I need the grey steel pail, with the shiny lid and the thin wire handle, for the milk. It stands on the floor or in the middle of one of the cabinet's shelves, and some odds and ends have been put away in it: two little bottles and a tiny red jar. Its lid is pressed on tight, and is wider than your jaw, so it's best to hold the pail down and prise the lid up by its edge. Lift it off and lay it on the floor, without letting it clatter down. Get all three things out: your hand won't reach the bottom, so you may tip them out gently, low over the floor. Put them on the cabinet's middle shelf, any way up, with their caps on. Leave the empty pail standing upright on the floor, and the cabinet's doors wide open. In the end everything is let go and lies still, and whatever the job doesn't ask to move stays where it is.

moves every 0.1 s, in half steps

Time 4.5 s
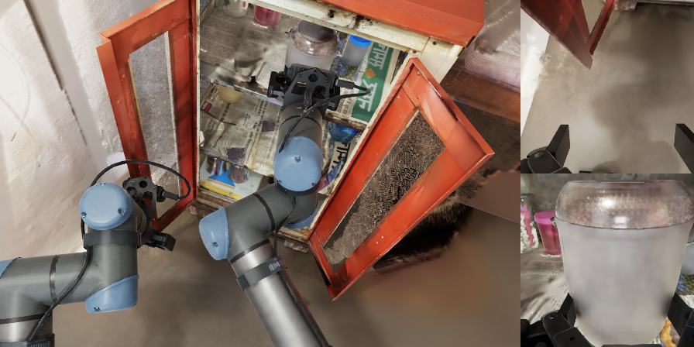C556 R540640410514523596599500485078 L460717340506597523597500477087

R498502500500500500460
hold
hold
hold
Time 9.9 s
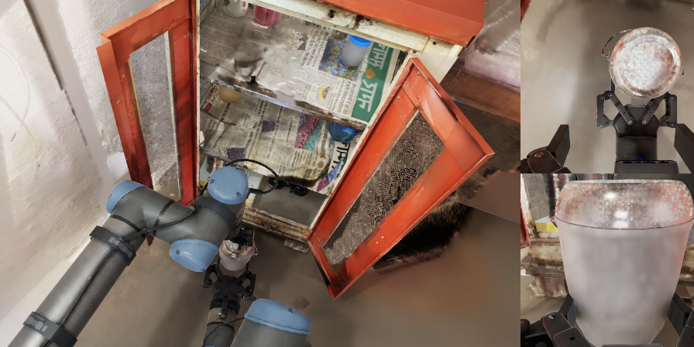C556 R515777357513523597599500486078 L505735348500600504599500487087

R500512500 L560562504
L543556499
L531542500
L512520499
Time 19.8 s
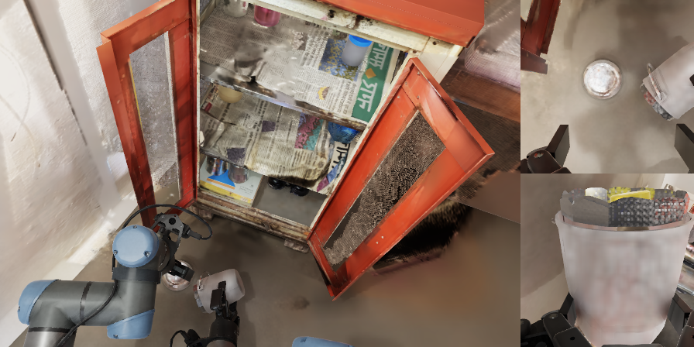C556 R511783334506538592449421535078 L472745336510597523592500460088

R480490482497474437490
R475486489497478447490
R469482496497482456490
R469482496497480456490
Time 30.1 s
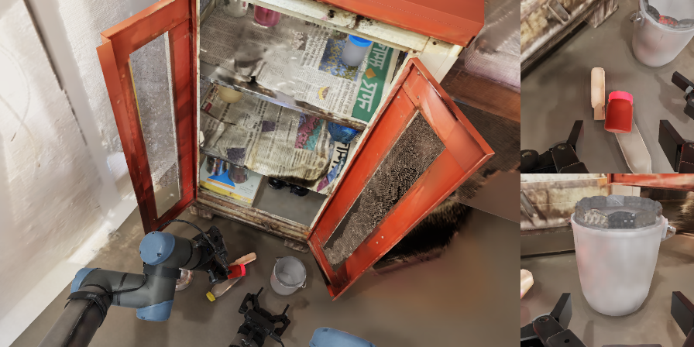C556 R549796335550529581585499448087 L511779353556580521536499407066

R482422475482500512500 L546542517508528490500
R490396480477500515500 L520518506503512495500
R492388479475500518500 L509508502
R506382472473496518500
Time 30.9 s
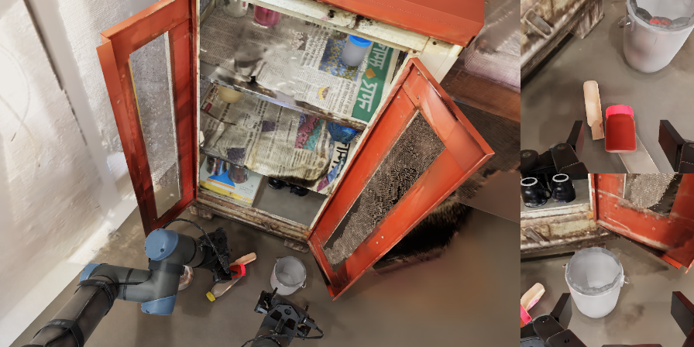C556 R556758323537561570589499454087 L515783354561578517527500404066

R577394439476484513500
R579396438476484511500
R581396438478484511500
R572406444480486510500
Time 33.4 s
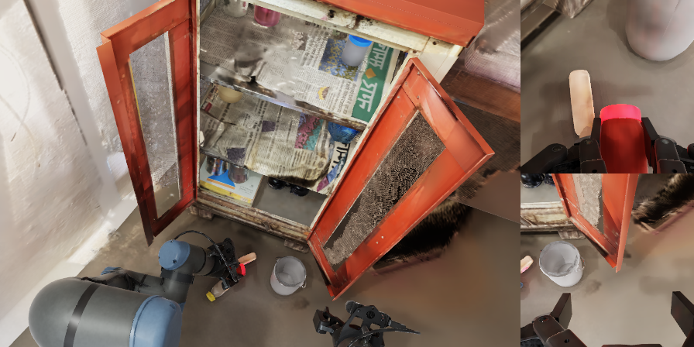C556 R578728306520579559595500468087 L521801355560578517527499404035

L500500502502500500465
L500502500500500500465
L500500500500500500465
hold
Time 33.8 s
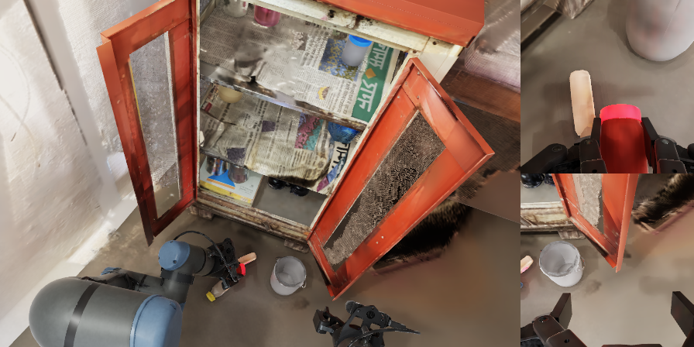C556 R578728306520579559595500468087 L521801355561578517527500404035

hold
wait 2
L500490502
L500478502
L500452502
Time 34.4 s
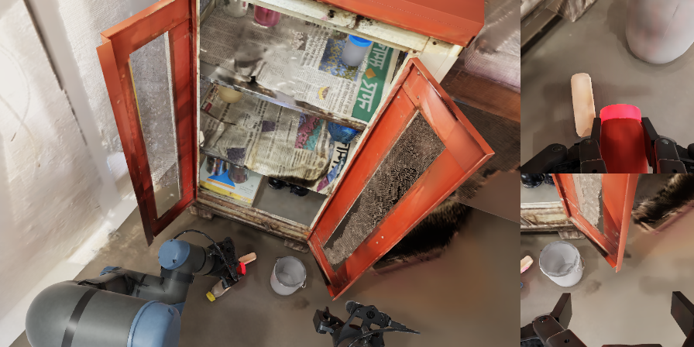C556 R578728306520579559595500468087 L521799355561578517527500404035

L500434500
L500438500
L500456502
L500480502
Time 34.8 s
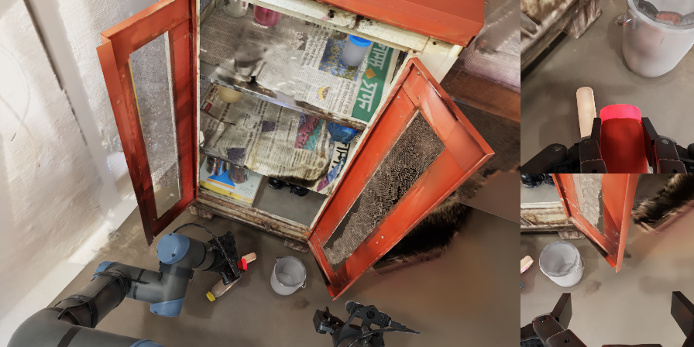C556 R578728306520579559595500468087 L521789355561578517527500404035

L500490502
hold
hold
L500466500
L502432500
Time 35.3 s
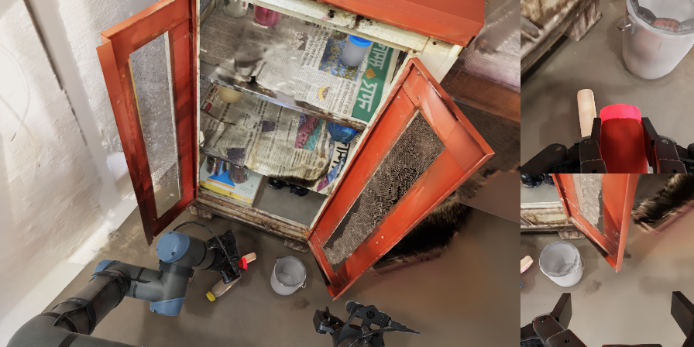C556 R578728306520579559595500468087 L521786355561578517527500404035

L510384508502484498490
L519366512503470495490
L526352515505456493490
L528354515507454492490
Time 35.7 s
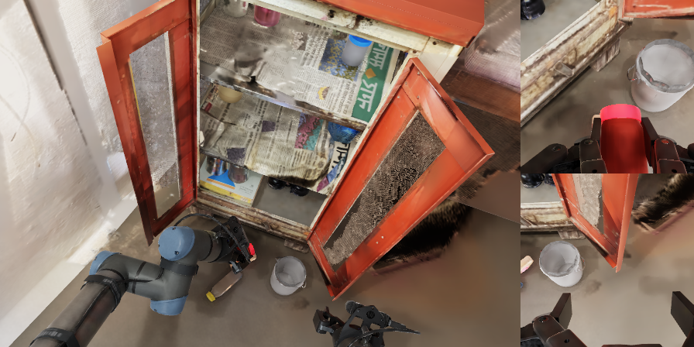C556 R578728306520579559595500468087 L524762357558575530545501411035

L528354517507452492490
L530354518507454492490
L528354519505454493490
L528356517505454493490
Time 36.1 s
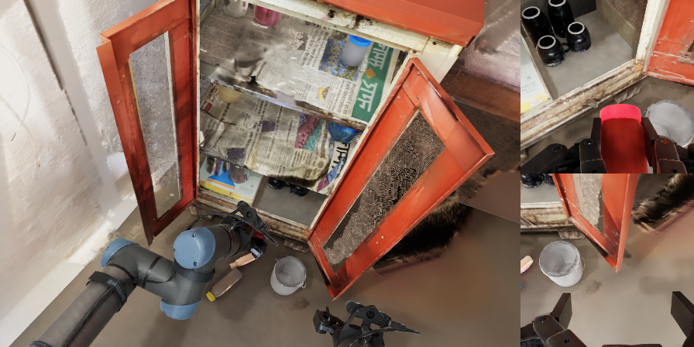C556 R578728306520579559595500468087 L529735361550572549569501428035

L529364522505456493490
L533378530507460494490
L539404547505468495490
L543422556504474497490
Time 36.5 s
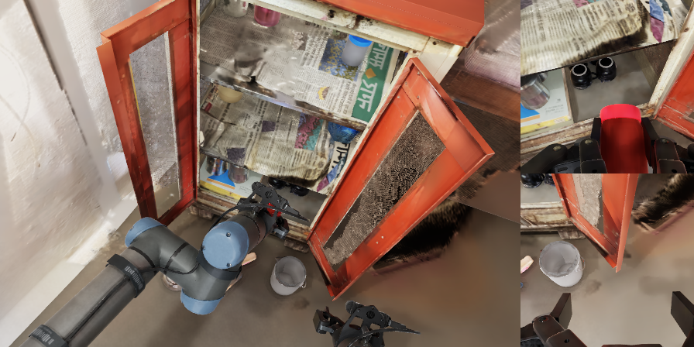C556 R578728306520579559595500468087 L535714367539568563585501447035

L549452576502482498490
L553468585502486498490
L556494601500494498490
L560500608
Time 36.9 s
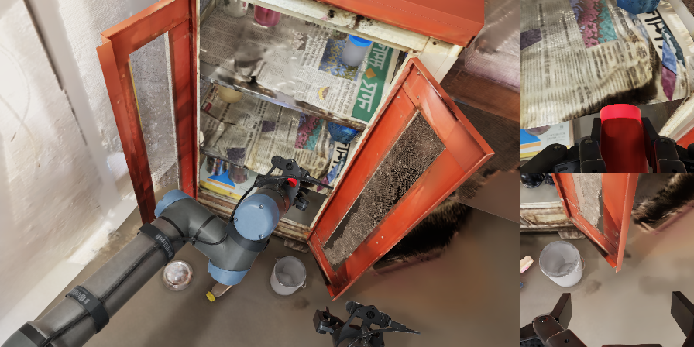C556 R578728306520579559595500468087 L545708383535567566588500453035

L561510614
L561510614
L552516600496500503490
L544520585495500503490
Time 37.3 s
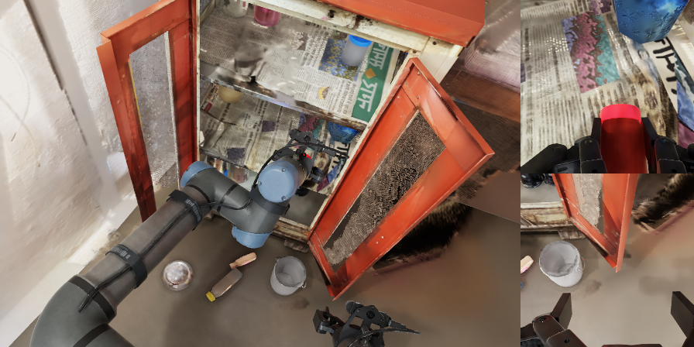C556 R578728306520579559595500468087 L555710402534568565588500453035

L527526550491500506490
L516530527489500506490
L504520507493500504525
L503510505496500501525
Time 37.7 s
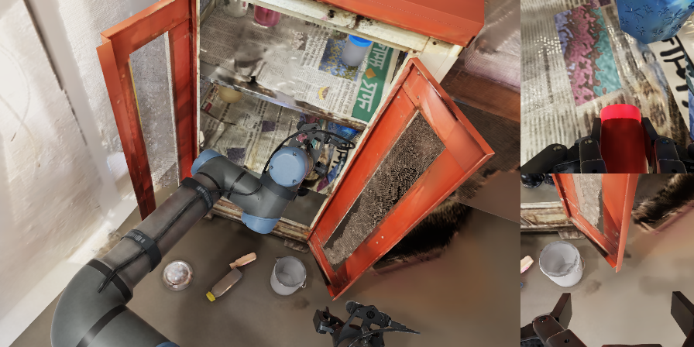C556 R578728306520579559595500468087 L558714407532572561588500453039

L500502502500500500525
L500502500500500500517
hold
hold
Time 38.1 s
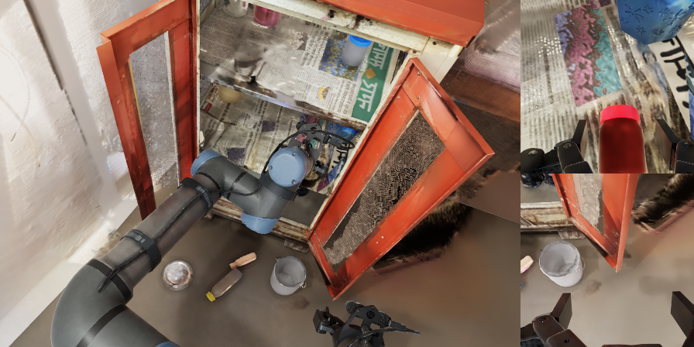C556 R578728306520579559595500468087 L558714407533572561588500453060

hold
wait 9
L494492491502500500500
L490482482505500497500
L474468452509500496500
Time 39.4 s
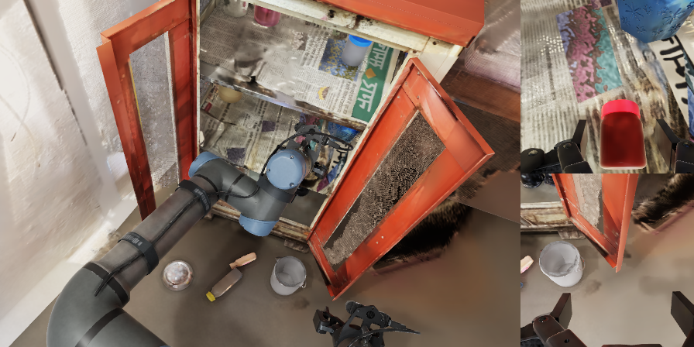C556 R578728306520579559595500468087 L557713405533571563588500453060

L465460430511500494500
L445468395507500496500
L438480378
L429496368
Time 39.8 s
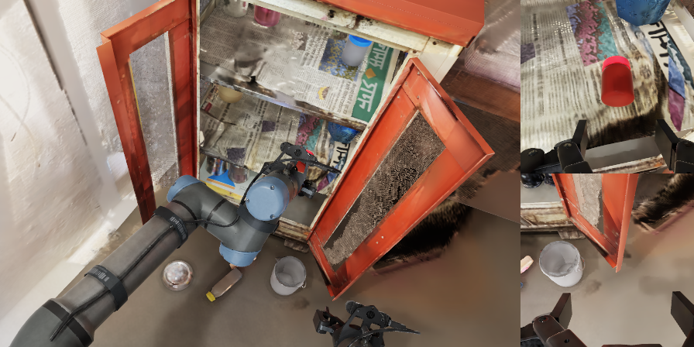C556 R578728306520579559595500468087 L548709390535567565588500453060

L430504370
L433528385500504500500
L435548397498506500500
L441584423496510503500
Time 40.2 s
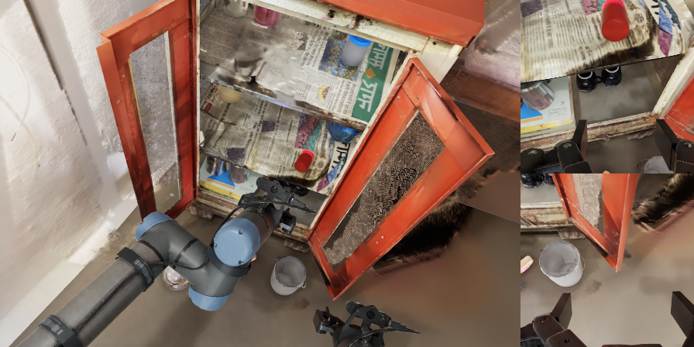C556 R578728306520579559595500468087 L535715366536568564587500451060

L444604436495512503500
L447626450495516505500
L447630454495516505500
L448636456495516505500
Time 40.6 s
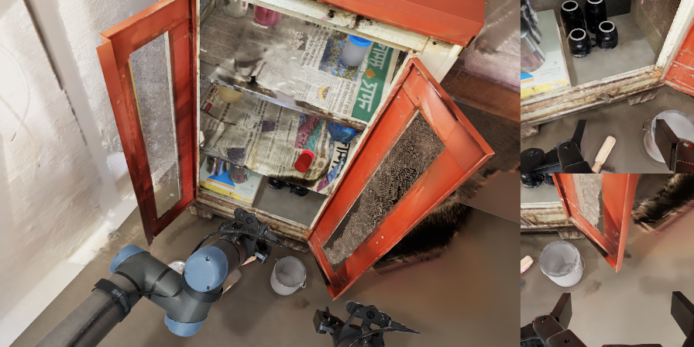C556 R578728306520579559595500468087 L525738357539572558582501443060

L448636458495516503500
L448636458495516503500
L446636458495516505500
L448636456495516505500
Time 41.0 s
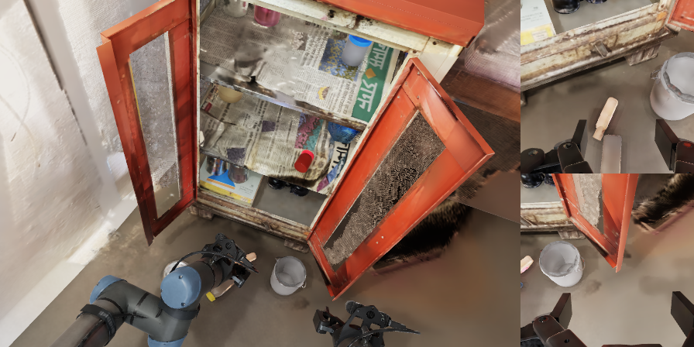C556 R578728306520579559595500468087 L515763349543575551576501435060

L448638456495516505500
L453626461495514503500
L456614466495512503500
L471578478496510503500
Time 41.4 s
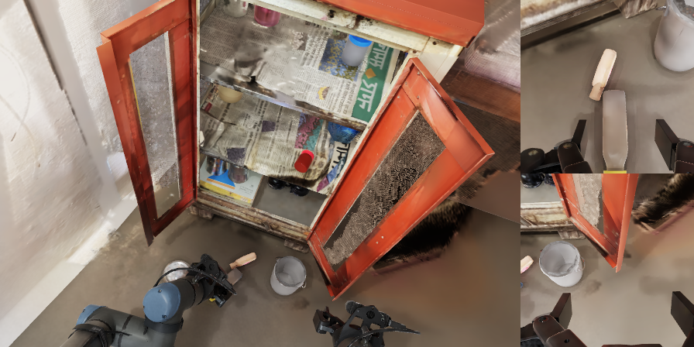C556 R578728306520579559595500468087 L507785342545577544570500429060

L480554484498506502500
L492520493
L495510497
hold
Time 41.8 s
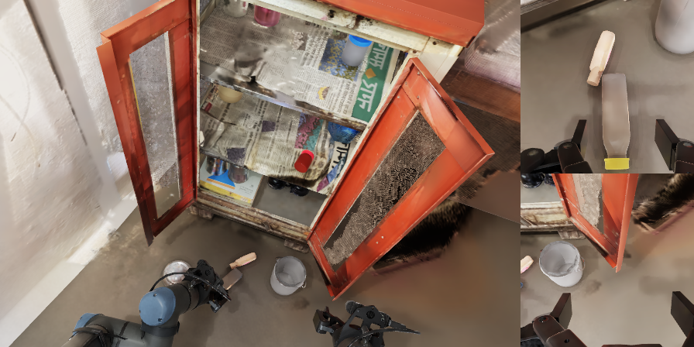C556 R578728306520579559595500468087 L505790340546578543569500427060

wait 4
L508506509
L513514516
L531534532
L542546542
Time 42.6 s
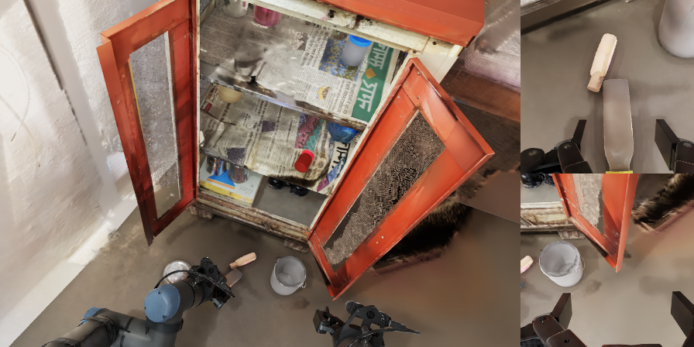C556 R578728306520579559595500468087 L507792343546578544569500427060

L541556538
L528554527
L513550512
L505548505
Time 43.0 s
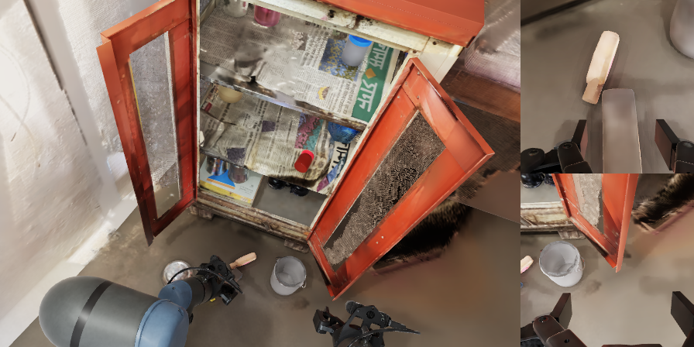C556 R578728306520579559595500468087 L513802348546578543569500427060

L500540500
L500536498
L500520500500498500460
L500510500498498500460
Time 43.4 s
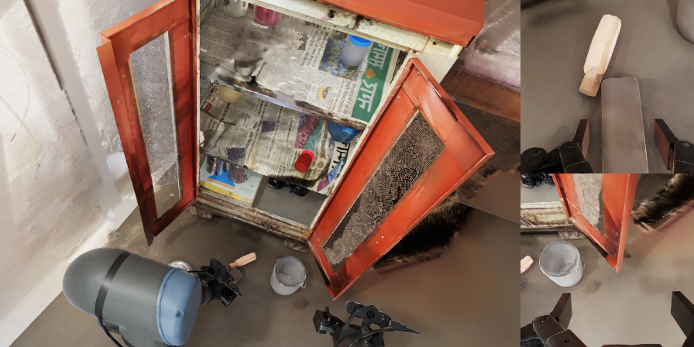C556 R578728306520579559595500468087 L513809348545578544569500428050

L500500500498498500460
L500500500500500500460
L502498500502500500466
L502500500500500500466
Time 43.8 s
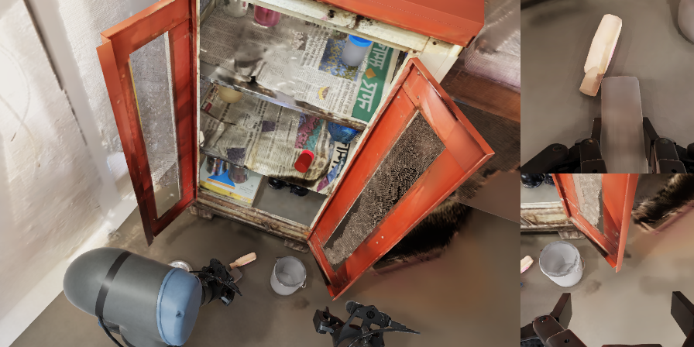C556 R578728306520579559595500468087 L513809348545578544569500428035

L500500500500500500466
hold
hold
hold
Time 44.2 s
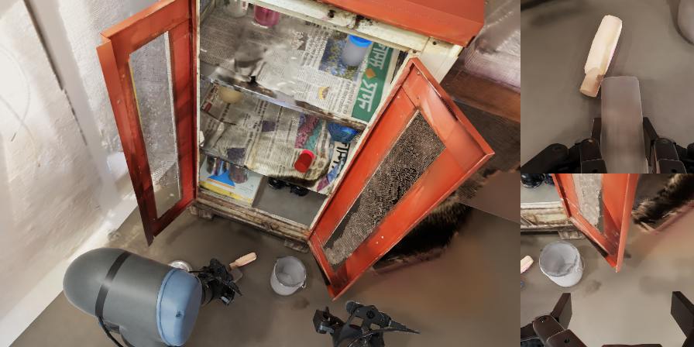C556 R578728306520579559595500468087 L513809349545578544569500428035

hold
L500490498
L500478498
L500452500
L500434502
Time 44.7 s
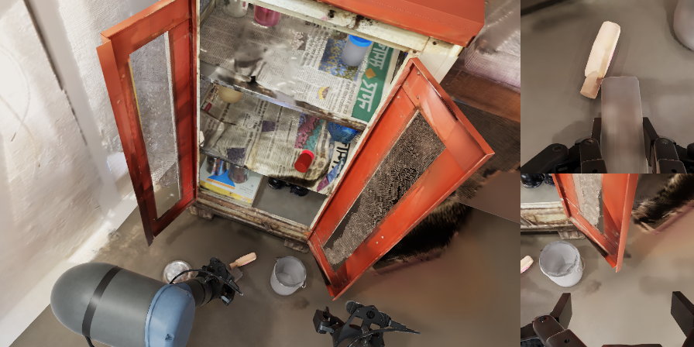C556 R578728306520579559595500468087 L513804348545578543569500428034

L503436504
L502454502
L500480502
L500490502
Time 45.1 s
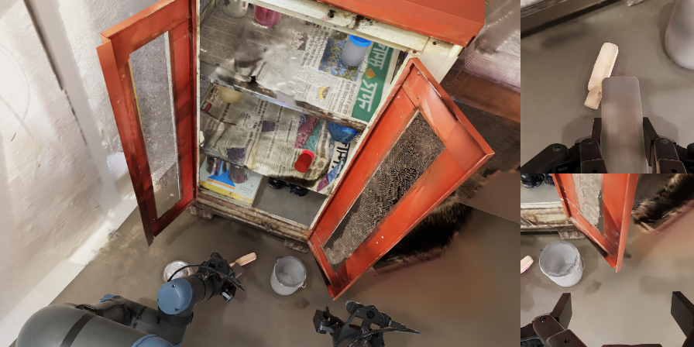C556 R578728306520579559595500468087 L513797348545578544569500428034

hold
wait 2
L500462502
L500428502
L510378508504488497490
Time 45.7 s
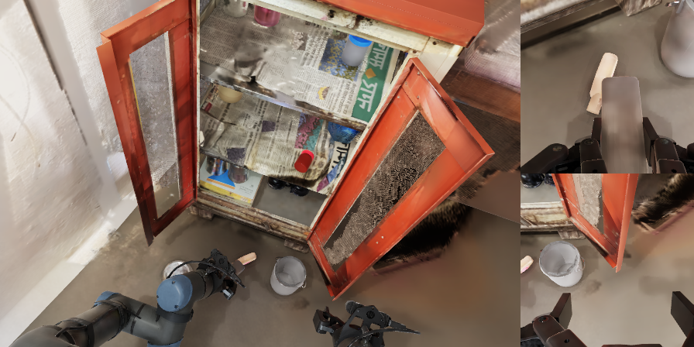C556 R578728306520579559595500468087 L513789349545578544570500428034

L517362515505478497490
L525346519507470496490
L525348519507470496490
L526348519507468496490
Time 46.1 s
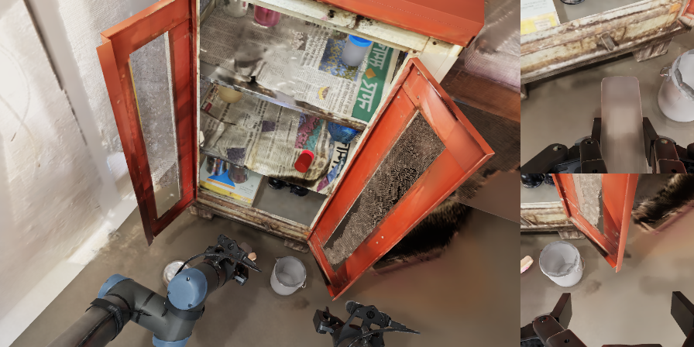C556 R578728306520579559595500468087 L518762352538575554581501442034

L526348519507468496490
L525348519507468496490
L525348519509468494490
L525352521509468494490
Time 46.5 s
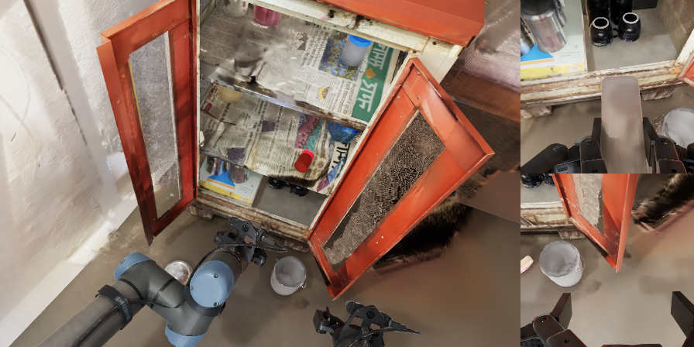C556 R578728306520579559595500468087 L522738355529572564591501458034

L525358523507470496490
L526378537505474497490
L527396550505478497490
L525426572504484497490
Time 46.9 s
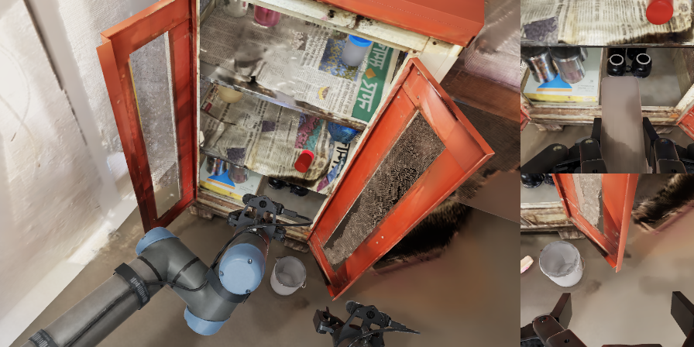C556 R578728306520579559595500468087 L527713363518568571597500475034

L526444584502488500490
L526472605502492500490
L526488615
L524502626
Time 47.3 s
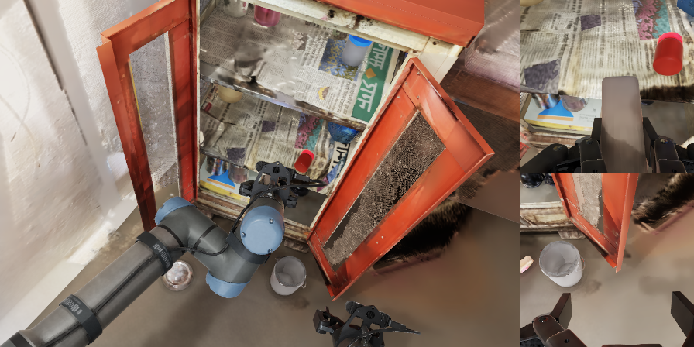C556 R578728306520579559595500468087 L532707382515567573598500480034

L525504628
L525508630
L527508629
L526508625
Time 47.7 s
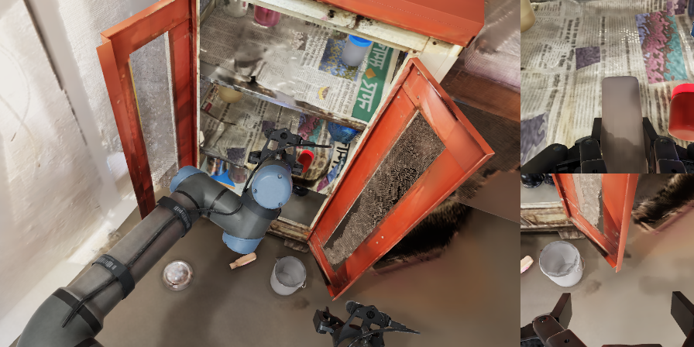C556 R578728306520579559595500468087 L537708405515567573598500480034

L526508621
L517520588494500501490
L510530557490500502490
L503536524488500502490
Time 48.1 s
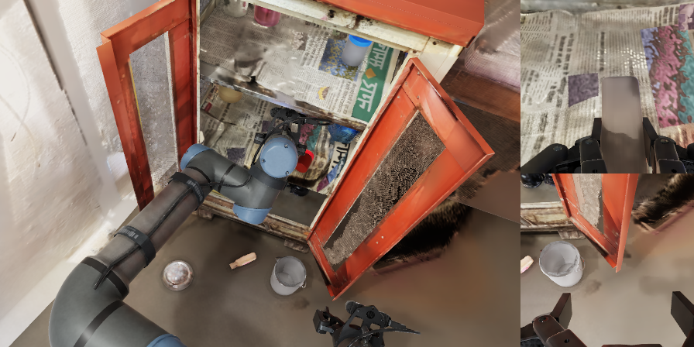C556 R578728306520579559595500468087 L540712420514570570598500480034

L501532516490500502490
L501520506494500501520
L501508504498500500520
L500504500500500500520
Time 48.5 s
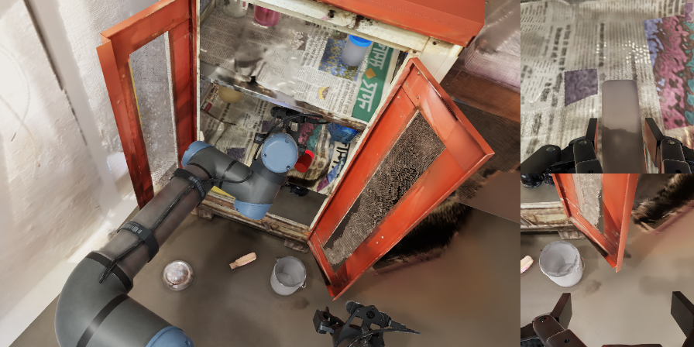C556 R578728306520579559595500468087 L540715421514572568598500480048

L500502500500500500512
hold
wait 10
L498490490502500500500
L496482480506500499500
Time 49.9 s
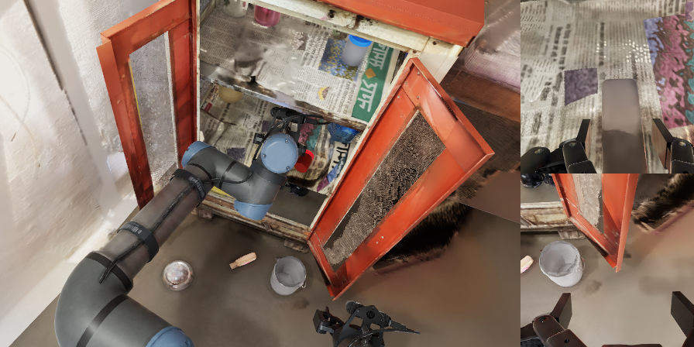C556 R578728306520579559595500468087 L540716421514572568598500480054

L490464451510500498500
L486454431514500497500
L477462392510500498500
L472478369
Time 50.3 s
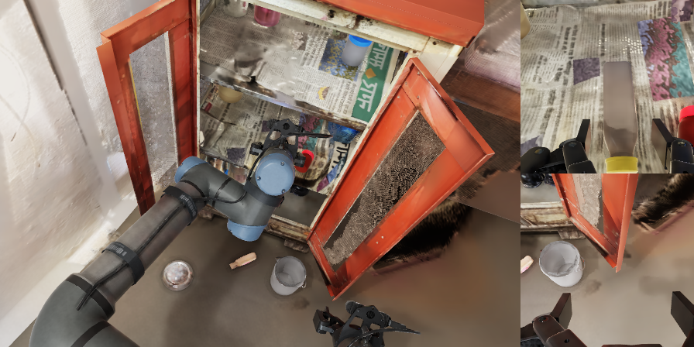C556 R578728306520579559595500468087 L537709406515567573598501480054

L468490349
L468492347
L469508361500504500500
L471522373500508500500
